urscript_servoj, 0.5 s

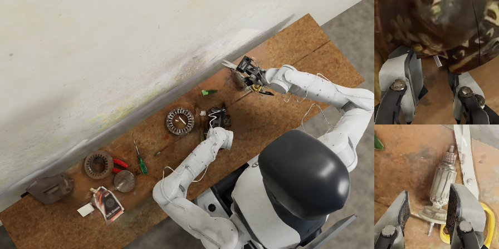R joints -59 -23 57 -116 -25 18 55, 460 -276 140, 58 21 -79, 34 -94 0, 37. L joints 30 -72 -3 -98 34 34 -68, 328 -27 10, 19 -18 -96, -70 -71 -1, 22. Camera 251 209 1456, 13 -10 -99, -58 -81 0
servoj([-1.0228, -0.4007, 0.9872, -2.0282, -0.4330, 0.3100, 0.9664]) # right
rq_move(176) # right
servoj([0.5317, -1.2642, -0.0590, -1.7050, 0.6005, 0.5991, -1.1948]) # left
rq_move(209) # left

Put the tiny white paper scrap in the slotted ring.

rq_move(174) # right
servoj([0.5303, -1.2771, -0.0597, -1.6893, 0.5982, 0.5950, -1.1997]) # left
rq_move(223) # left
